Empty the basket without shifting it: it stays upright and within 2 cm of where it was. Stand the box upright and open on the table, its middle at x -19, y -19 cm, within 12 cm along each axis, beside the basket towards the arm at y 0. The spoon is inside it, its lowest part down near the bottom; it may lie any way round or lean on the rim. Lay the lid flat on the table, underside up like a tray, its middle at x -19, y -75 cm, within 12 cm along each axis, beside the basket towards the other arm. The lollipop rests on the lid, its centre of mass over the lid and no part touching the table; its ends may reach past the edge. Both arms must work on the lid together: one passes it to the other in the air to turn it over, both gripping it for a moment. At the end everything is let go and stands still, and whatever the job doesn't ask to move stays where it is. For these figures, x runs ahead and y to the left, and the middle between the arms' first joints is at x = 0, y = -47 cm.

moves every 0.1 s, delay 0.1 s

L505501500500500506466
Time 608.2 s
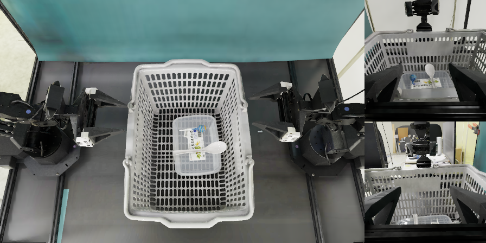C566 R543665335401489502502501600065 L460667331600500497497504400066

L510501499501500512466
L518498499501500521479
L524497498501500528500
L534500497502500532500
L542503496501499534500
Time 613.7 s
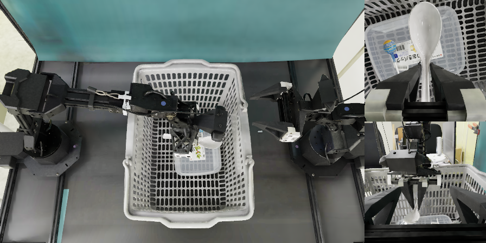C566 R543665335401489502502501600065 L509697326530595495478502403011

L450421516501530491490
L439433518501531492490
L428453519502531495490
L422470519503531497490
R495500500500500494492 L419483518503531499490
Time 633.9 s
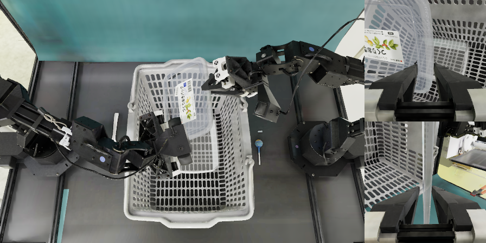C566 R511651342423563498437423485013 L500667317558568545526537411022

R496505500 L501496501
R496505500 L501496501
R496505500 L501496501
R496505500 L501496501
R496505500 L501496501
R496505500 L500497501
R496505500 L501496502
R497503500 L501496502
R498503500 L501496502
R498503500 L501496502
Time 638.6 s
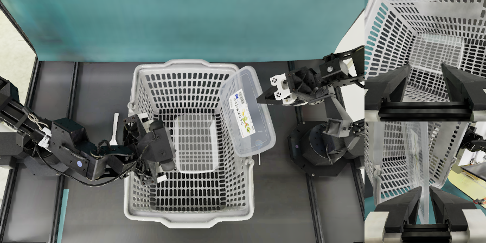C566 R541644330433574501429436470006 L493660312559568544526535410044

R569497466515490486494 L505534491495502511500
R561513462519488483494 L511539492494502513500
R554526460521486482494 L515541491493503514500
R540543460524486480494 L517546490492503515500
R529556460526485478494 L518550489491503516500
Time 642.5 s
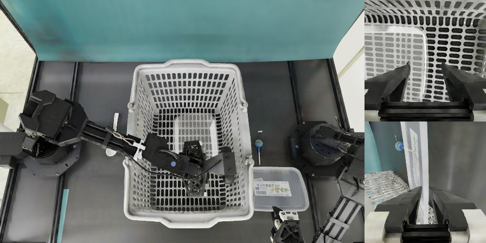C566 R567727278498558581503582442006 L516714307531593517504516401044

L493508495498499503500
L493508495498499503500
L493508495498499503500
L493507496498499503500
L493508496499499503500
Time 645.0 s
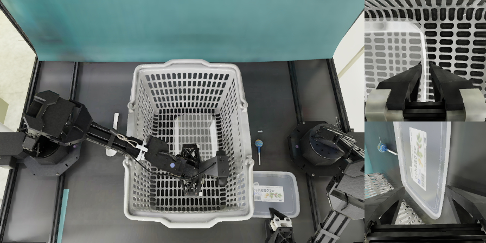C566 R566739273499559581502581441054 L515729309533593515500516401006

R503495478499503502500 L488513498499498505500
R505490482497506503500 L488513498499498505500
R508478488493512506500 L489500499499498505500
R510468493490518508500 L490487500499498505499
R509463502486523511492 L489463498499499503499
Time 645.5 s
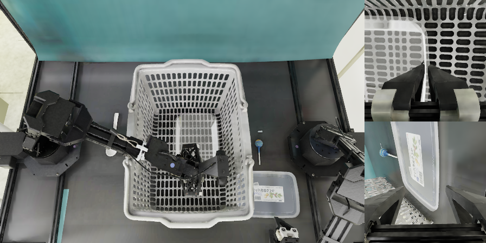C566 R569734266504562579493579439054 L514729310532594515500516401002

R507465511485527512492 L491441495
R505477525484529513495 L488425489497500497499
R503488533484529513500 L484421484496500496499
R502497539484529512500 L482421482496500496499
R501501542484528512500 L480422478497501497499
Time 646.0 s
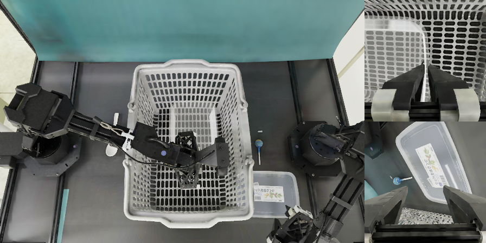C566 R570722276518580557454558433047 L512703310533593516502516401002

R500503543484529513500 L477424475497502497499
R500504543485529513500 L474425475497503497499
R500504542485529512500 L464431472496503498499
R500504542485529512500 L455438469497502499499
R500504543485530512500 L443453463497502500499
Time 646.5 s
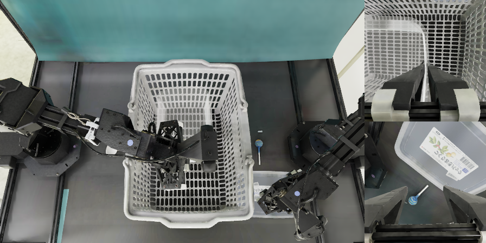C566 R570721296520594527420531450047 L502671303539591513501514401002

R500504542485530512500 L434465459497502501499
R499505542485530512500 L428481458497502502499
R498505542485529512500 L424496460498502505499
R496511544487526510500 L423505462498502506499
R494518545488523508500 L423509462499503506499
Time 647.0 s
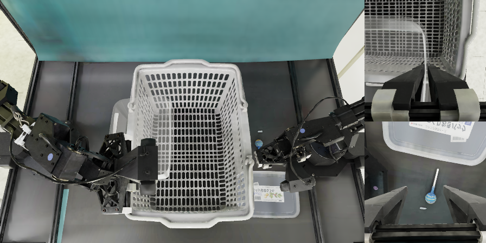C566 R569721318506600498401506484047 L476656287541591508501509400002

R493524540492516505500 L423511463500502506499
R491526535495511502500 L423512463501502506499
R491524525498505500500 L424521465501502506499
R493523519498503498500 L426529466502503506499
R495517512499502498500 L437547472504502506499
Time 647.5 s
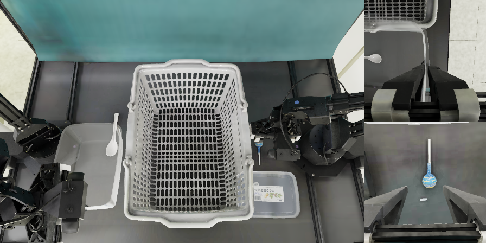C566 R566728335497599490400497500047 L446658271538592504499505400002

R497513508499503498500 L446562478505502506499
R498509503 L463576487506502506499
R499507501 L474583493506501506499
R499506500 L484586499506501505499
R500505500 L488589502507501505499
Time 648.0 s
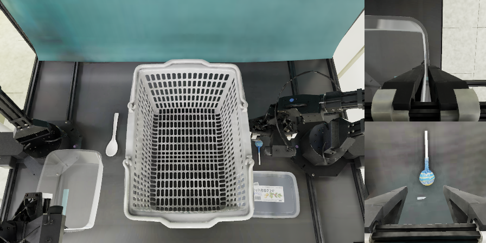C566 R565731337497599490400497500047 L431679262535594505498506400002

R499505500 L489589503507501505499
R499505500 L490587504507500505499
R499505499 L490580506507500505499
R499505499 L490573508507500505499
R500505500 L490562509507499504499
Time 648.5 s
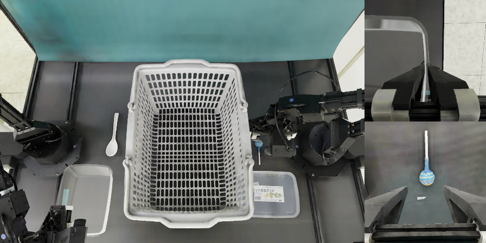C566 R565731337497599490400497500047 L430714260532594507496509400002

R500505500 L490555510507499503499
R500505499 L490544511506499503499
R500505499 L490538511505499503499
R500505499 L490529511505499503499
R500505499 L490523512505499503499
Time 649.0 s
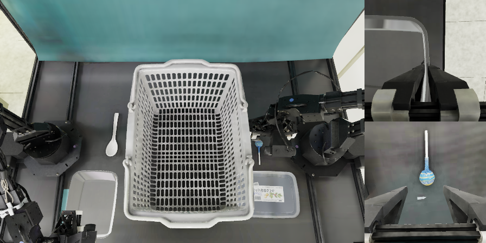C566 R565731337497599490400497500047 L431729260532594509496510401002

R500505499 L489518513505498503499
R499504499 L488518514506498504499
R499502500 L488517514506498504499
L488517514506498504499
L488517514506498504499
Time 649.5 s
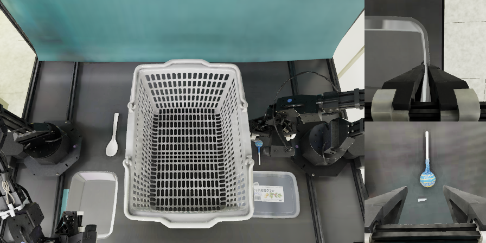C566 R565733337499599489400499501047 L431731259532594508496510401002

L488517514506498504499
L488517514506498504499
L488517514506498504499
L488517514506498504499
L488517514506498504499
L488517514506498504499
L488517514506498504499
L488517514506498504499
R500500500 L500500500500500500499
R500500500
L498502501
L496503505
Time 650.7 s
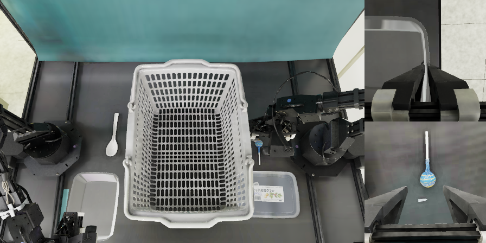C566 R565733337499599489400499502047 L432730258534594507495509401002

L495504505502498502499
L495504505
L495504505
L495504505
L495504505
L495504505
L495504505
L495504505
L496504504
L495504505
L495504505
L495504505
L495504505
L495504505
L496504504
L497504503
L498503503
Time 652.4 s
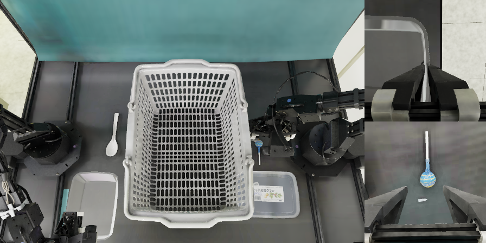C566 R565733337499599489400499502047 L432730258533594507496509400002

L498503503
L498503503
L498503503
L498503503
L498503502
L496507504
L495510506503500501499
L494512507503500502499
L493515509504500502499
L492516509504499503499
L491516509505499503499
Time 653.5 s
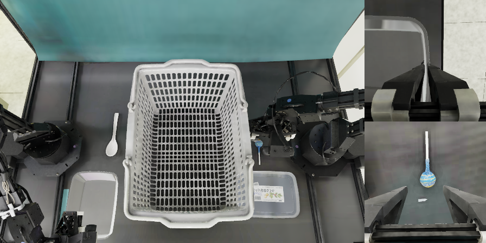C566 R565733337499599489400499502047 L431731259532594508496510401002

L492516510505499503499
L492516509505499503499
L492516509504499503499
L492516509504499503499
L492516509505499503499
L492516510505499503499
L492516509505499503499
L492516509504499503499
L492516509504499503499
L492516509505499503499
L492516510505499503499
L492516509505499503499
L492516509504499503499
R499509501 L492516509504499503531
R499519502 L492516509505499503531
R499527503 L494500505503500501521
R502531503 L496485500
R503527501 L497468496
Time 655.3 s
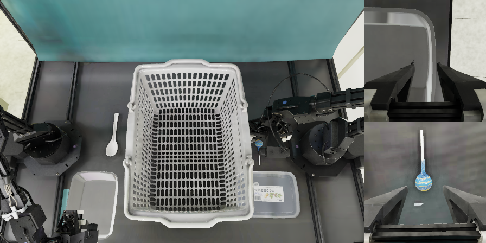C566 R564737338498599489400498502047 L430735261530595512497514401031

R505522500 L499454493499503500500
R505516499 L500455508498512501500
R505512499 L502462525498520503500
R505508499499500499492 L504479542499525503500
R506505499499500498492 L507493552500525503500
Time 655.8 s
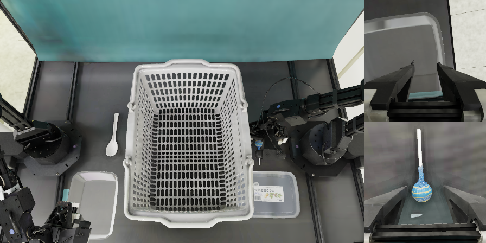C566 R563745339497599489400498502045 L429718266529595507478514403032

R506503499499500498484 L505501554499526504500
R506503499500500498484 L505502554499526504500
R505502499500500499484 L504503553499525504500
R505502499500499499484 L504503553499525504500
R505490500500500499485 L504504553499525504500
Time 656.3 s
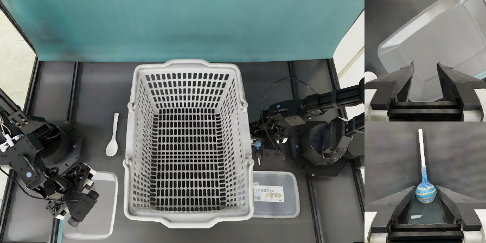C566 R563746339498599489400498502024 L432717288525597494438512422032

R505478500500500499492 L504504553499525505500
R504466486500499499492 L503505552499524505500
R504459473500499500492 L502506552499524506500
R505472450500497500490 L503511553499523506500
R506487435500496500490 L504515553499523506500
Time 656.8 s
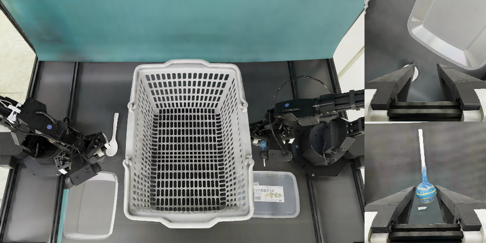C566 R565736335499599488400499503024 L433717309518597487412510454032

R506497430500494500490 L504520550498521506500
R506500431500494500490 L504524547498519506500
R505506441500496501490 L504524540498515505500
R504512449500496501490 L506522535498513504500
R502521468 L507518529498511503500
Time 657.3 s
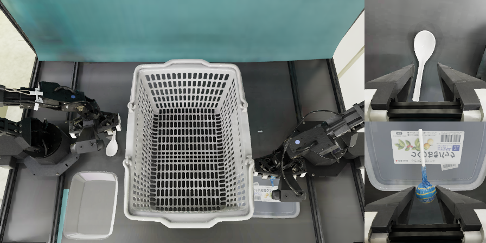C566 R569734304500599488400500498024 L434726333506598483401504490032

R500528483 L507516525498510502500
R499527495 L506513520499507502500
R502524499 L506510516499506501500
R504518501 L505507511499504501500
R504513501 L504505507
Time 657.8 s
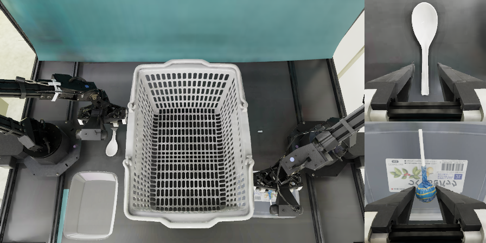C566 R568743297499599487400498498024 L435731342501598483400502504032

R505508501 L503503503
R505505501 L503502501
R505504501 L503501501
R505503501 L503501501
R505503501 L503501500
R505503501 L502501500
R505503501 L502501500
R505503501 L502501500
R505503501 L502501500
R504503501 L502501500
R504502501 L502501499
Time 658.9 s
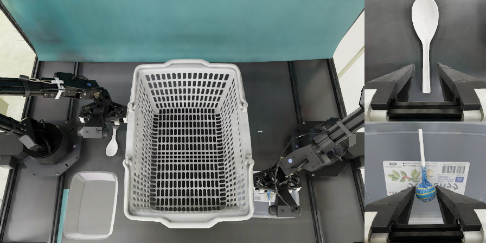C566 R567745297498599487400498498024 L436732344500598482400501505032

R504502501
R504502501
R504502501
R504503501
R504503501
R504502501
R504502501
R504502501
R504502501501499499519 L499509498500501500500
R504502501501499499519 L498519496
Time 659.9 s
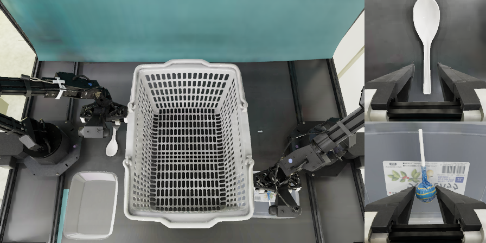C566 R568745297498599487400498497026 L436733344500598482400501505032

R502490501500500499513 L497526493
R500478501 L494530491
R499461501 L493527492
R495448500 L493523494
R497447502 L493516495
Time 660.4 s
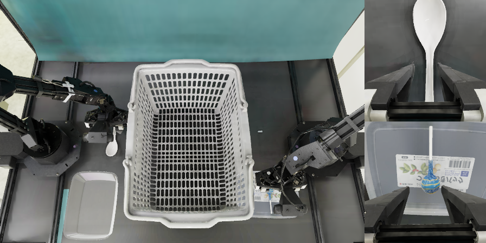C566 R570738298501599488400501495041 L437742343502598482400502505032

R498449505 L494512496
R499457508 L493507495499502502492
R499463508 L493505495500502502492
R498472507 L493504495500501502484
R497477505 L494504496499501502485
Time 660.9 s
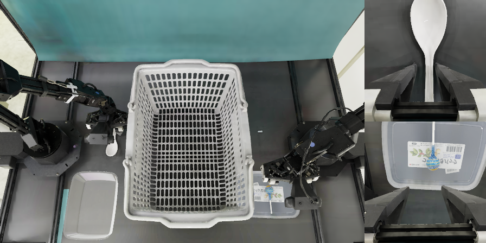C566 R572722300501599488400501495041 L437745343501598482400502505026

R496485503 L494504496499501501487
R500500500500500500500 L500500500500500500491
R500500500 L500500500500500500492
L499500499500500500495
R499498500 L499501499500500500495
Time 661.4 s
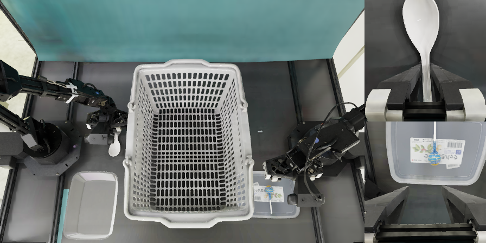C566 R573718302502599488400501495041 L438745343502598483400503506010

R499498500
R498498500
R498498500
R498498500
R498498500
R498498500 L498500499
R498498500 L498500499
R498498500
R499498500
hold
hold
hold
hold
R498499500
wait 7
L499487500
L497474500
L496453500
L497437501
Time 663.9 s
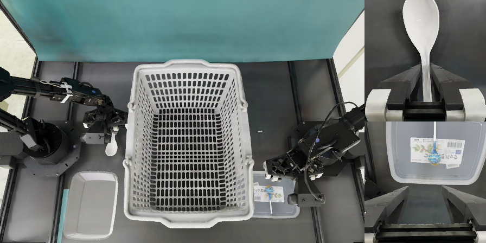C566 R573718302501599488400501495041 L435739342501598482400502507010

L496433486501496499492
L494435471501493499492
L495456447500491499492
L495476432500490499492
L496490424500489498492
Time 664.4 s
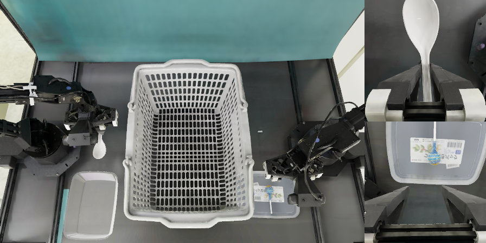C566 R573718302501599488400501495041 L432716330503598483400502494010

L493497421500489499492
L494500421500489499492
L494503421500489499492
L496516428499490499492
L499528433499491498492
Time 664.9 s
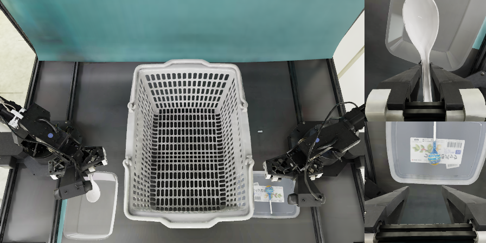C566 R573718302501599488400501495041 L428716297505599484404500473010

L503540453499493498492
L504547468499497498492
L504545484
L502542493
L501533496
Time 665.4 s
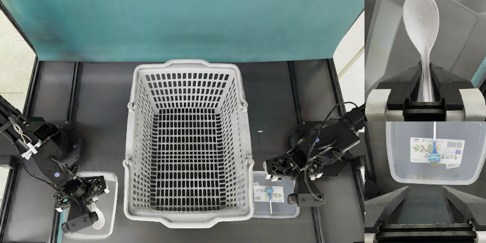C566 R573718302501599488400501495041 L428734282507598484406501465010

L502527497
L501518497
L501513497
L501507497
L501503497
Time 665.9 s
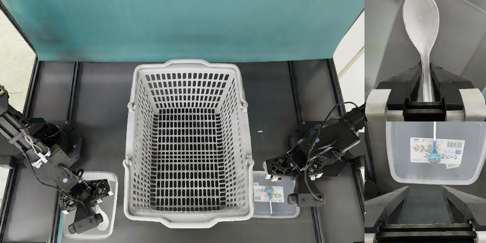C566 R573718302501599488400501495041 L429744282507598484407501464010

L501501498499501499518
L501501498499501499518
L501501498499501499513
L501500497
L501500497
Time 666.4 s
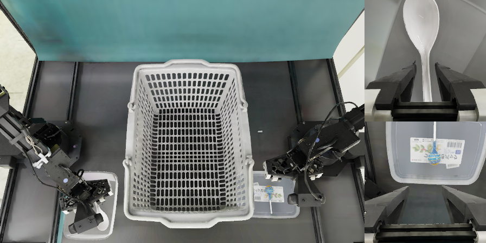C566 R573718302501599488400501495041 L429744282508598484407501464026

L501500498
L501500498
L502487497
L502474497
L503455496
L505441494
L504438496
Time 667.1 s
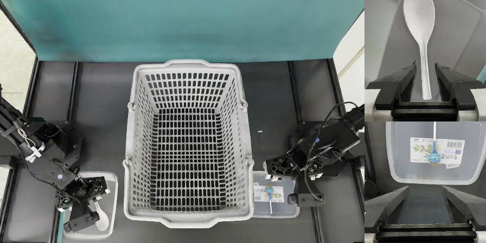C566 R573718302501599488400501495041 L427735283506599484406500465026

L503440499
L501450501
L501457503
L501467502
L503474501
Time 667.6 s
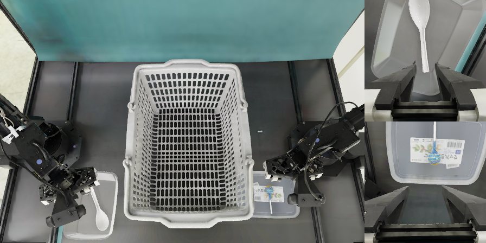C566 R573718302501599488400501495041 L425715285506599484406500467026

L505483498
L507489496
L507493495
L507493495
L507493495
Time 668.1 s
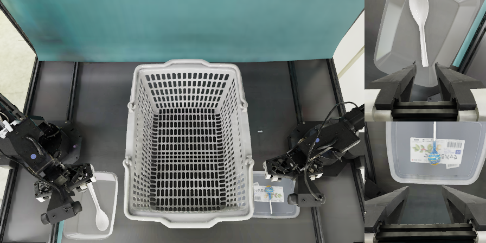C566 R573717302501599488400501495041 L424711286506599484406500467026

L508493495
L508494495
L508494495
L507494495
L507494495
L508494494
L508494494
L507494495
L507494495
L507494495
L507494495
L508494494
L508494494
L507494495
L507494495
L507494495
L507494495
L507494495
L508494494
L508494494
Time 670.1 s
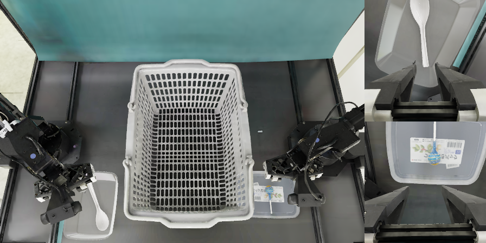C566 R573717302501599488400501495041 L424710286506598484406501467026

done
